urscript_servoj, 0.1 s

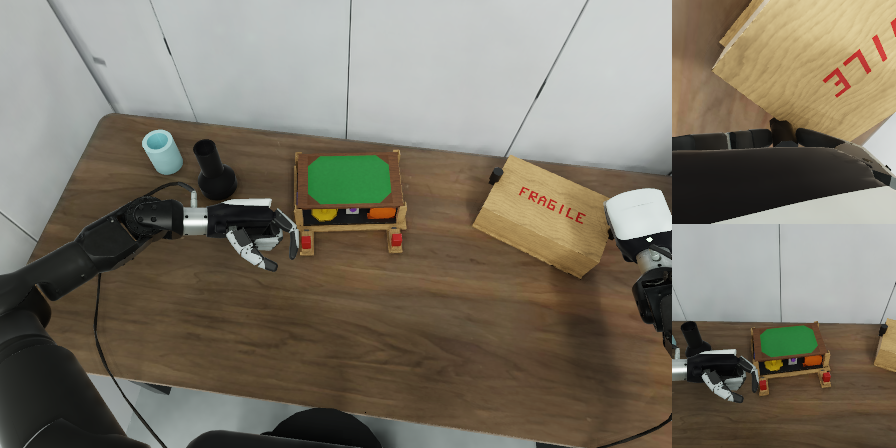R joints -28 -65 45 12 -46 13 -3, 513 -486 83, 25 -17 -95, 90 40 16, 20, tips -54 134 169, -51 171 164, -39 119 98, -57 126 97, -77 128 95. L joints -40 55 -56 4 -43 -8 -36, 341 119 139, -74 -68 0, 68 -74 -2, 23, tips 55 133 170, 51 176 163, 41 124 102, 57 127 101, 77 129 98. Camera 37 -9 846, 48 6 -88, 13 -99 0
servoj([-0.4840, -1.1404, 0.7791, 0.2163, -0.8027, 0.2273, -0.0499]) # right
rq_move(201) # right
set_thumb([-0.054, 0.134, 0.169]) # right
set_index([-0.051, 0.171, 0.164]) # right
set_middle([-0.039, 0.119, 0.098]) # right
set_ring([-0.057, 0.126, 0.097]) # right
set_little([-0.077, 0.128, 0.095]) # right
servoj([-0.6993, 0.9595, -0.9815, 0.0710, -0.7524, -0.1434, -0.6270]) # left
rq_move(195) # left
set_thumb([0.055, 0.133, 0.170]) # left
set_index([0.051, 0.176, 0.163]) # left
set_middle([0.041, 0.124, 0.102]) # left
set_ring([0.057, 0.127, 0.101]) # left
set_little([0.077, 0.129, 0.098]) # left

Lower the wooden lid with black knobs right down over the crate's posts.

rq_move(255) # right
servoj([-0.7034, 0.9511, -0.9813, 0.0711, -0.7479, -0.1436, -0.6227]) # left
rq_move(175) # left
set_index([0.051, 0.176, 0.162]) # left
